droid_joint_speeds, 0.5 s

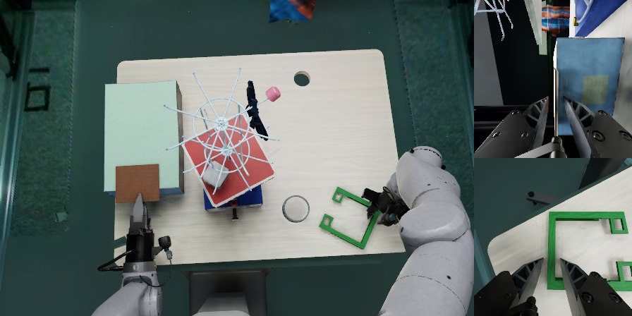R joints -47 -52 -27 -23 -42 -59 2, 236 -417 14, -33 19 -93, 50 86 0, 27. L joints 103 -70 -45 -53 43 19 67, 308 201 112, 100 1 -1, -1 0 -100, 24. Camera 149 -38 1163, 23 -1 -97, -5 -100 0

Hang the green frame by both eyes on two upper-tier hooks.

[0.03, 0.04, -0.07, -0.08, 0.05, 0.05, 0.00, 1.00, 0.01, 0.00, 0.00, -0.01, 0.00, 0.00, 0.00, 1.00]
